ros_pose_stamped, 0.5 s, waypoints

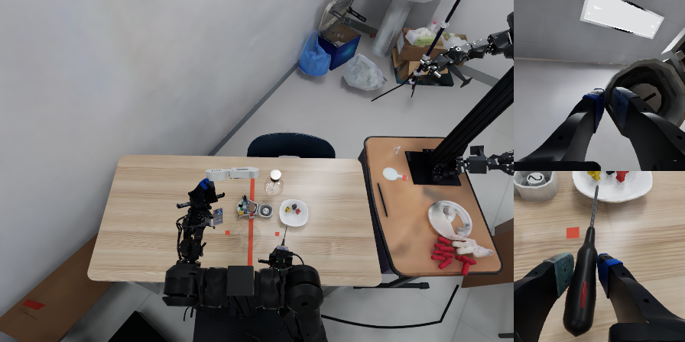R 212 -136 71, 86 -16 -48, -16 -99 3, 19. L 292 111 495, 40 -32 86, 47 -73 -50, 7. Camera -127 -34 1291, 49 1 -87, 2 -100 1
right_pose: {position: {x: 0.2123, y: -0.1358, z: 0.0705}, orientation: {x: 0.859, y: -0.060, z: 0.506, w: 0.055}}
right_gripper: {position: 0.0189}
left_pose: {position: {x: 0.2915, y: 0.1112, z: 0.4946}, orientation: {x: -0.149, y: 0.224, z: -0.918, w: 0.291}}
left_gripper: {position: 0.0067}

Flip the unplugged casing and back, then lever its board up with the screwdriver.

right_pose: {position: {x: 0.2157, y: -0.0916, z: 0.1048}, orientation: {x: 0.865, y: 0.234, z: 0.443, w: 0.018}}
right_gripper: {position: 0.0000}
left_pose: {position: {x: 0.3363, y: 0.1460, z: 0.3706}, orientation: {x: -0.422, y: 0.257, z: -0.847, w: 0.198}}
left_gripper: {position: 0.0000}
